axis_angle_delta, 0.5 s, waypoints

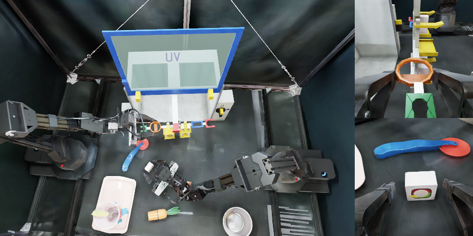R -30 122 23, 48 81 -33, 86 -52 -1, 61. L 116 99 159, 14 -96 -26, -99 -13 -3, 45. Camera -192 -4 1000, 39 2 -92, 6 -100 1

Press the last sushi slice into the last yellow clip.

right position: 0.0 0.0 -0.1; rotation: -0.94 0.03 -0.34 0.1; gripper: 2.0
left gripper: 0.0
